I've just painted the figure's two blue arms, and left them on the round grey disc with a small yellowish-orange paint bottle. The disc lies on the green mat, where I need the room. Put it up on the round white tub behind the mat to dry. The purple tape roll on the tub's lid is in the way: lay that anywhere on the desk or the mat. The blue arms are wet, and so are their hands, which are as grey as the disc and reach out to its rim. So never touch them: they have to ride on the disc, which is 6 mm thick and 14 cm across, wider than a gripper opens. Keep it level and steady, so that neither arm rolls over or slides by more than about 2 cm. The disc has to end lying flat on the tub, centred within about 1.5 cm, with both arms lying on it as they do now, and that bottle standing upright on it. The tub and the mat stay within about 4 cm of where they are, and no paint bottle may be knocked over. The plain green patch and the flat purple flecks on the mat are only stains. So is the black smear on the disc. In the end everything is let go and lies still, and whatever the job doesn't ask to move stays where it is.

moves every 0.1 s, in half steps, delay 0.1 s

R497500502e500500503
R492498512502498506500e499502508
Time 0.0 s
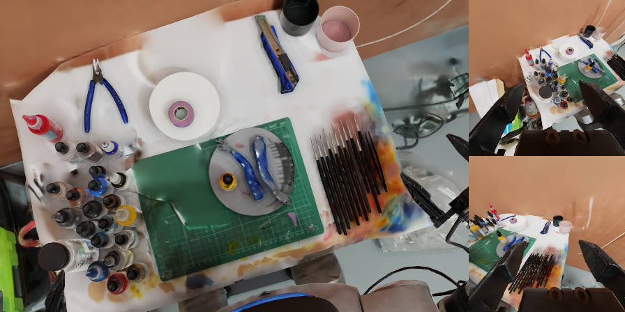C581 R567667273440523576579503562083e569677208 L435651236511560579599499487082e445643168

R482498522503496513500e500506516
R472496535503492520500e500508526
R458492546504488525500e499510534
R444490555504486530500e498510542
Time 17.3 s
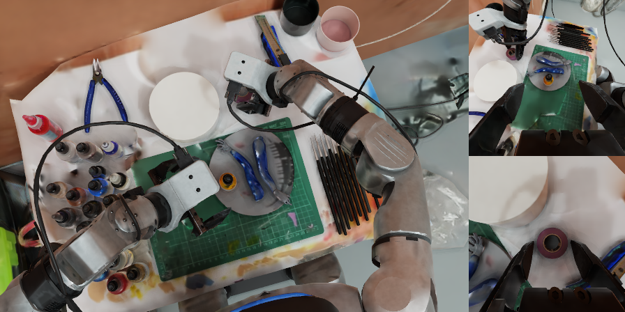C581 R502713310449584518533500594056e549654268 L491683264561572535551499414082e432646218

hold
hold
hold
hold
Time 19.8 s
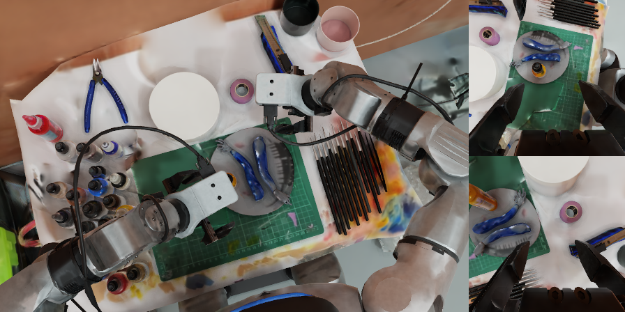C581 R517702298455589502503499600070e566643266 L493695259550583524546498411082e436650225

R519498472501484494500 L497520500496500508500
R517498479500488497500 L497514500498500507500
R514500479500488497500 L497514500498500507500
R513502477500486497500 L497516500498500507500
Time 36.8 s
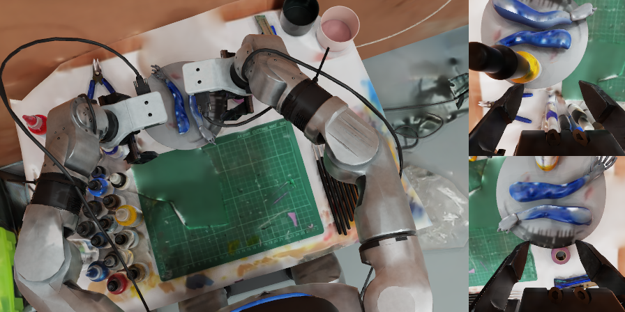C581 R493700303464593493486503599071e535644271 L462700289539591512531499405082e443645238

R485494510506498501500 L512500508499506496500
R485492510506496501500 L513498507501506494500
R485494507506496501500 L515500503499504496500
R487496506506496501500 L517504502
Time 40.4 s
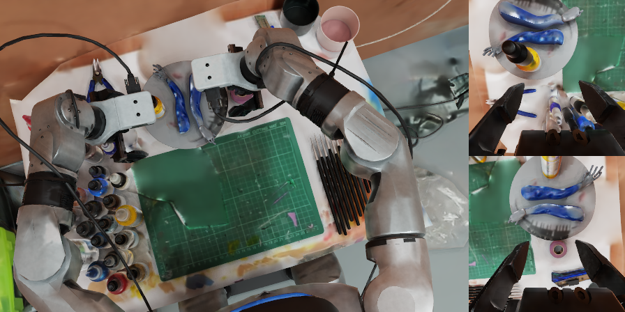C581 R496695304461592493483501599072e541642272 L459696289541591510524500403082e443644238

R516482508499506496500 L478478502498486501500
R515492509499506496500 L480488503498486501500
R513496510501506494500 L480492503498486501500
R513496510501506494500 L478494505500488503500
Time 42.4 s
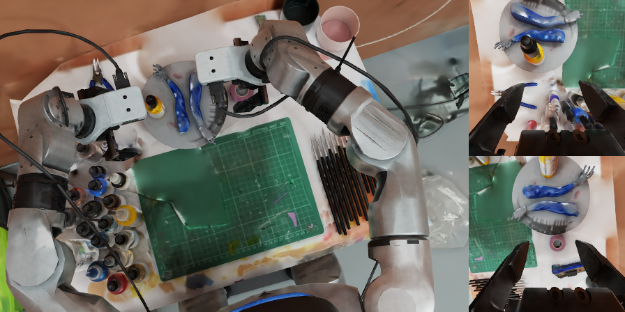C581 R498692304463592493485502599071e542639272 L456693289540591511529499404082e442642238

hold
hold
hold
hold
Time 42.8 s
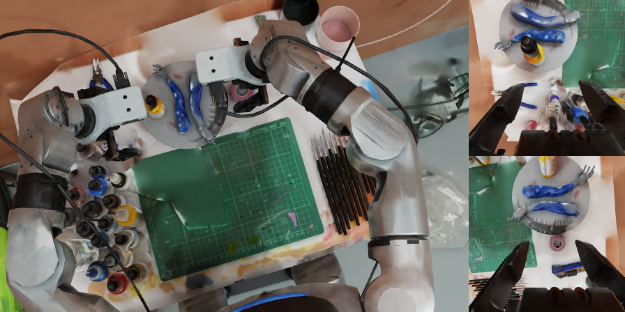C581 R498692304463592493485502599071e542639272 L456693289540591511529499404082e442642238

done
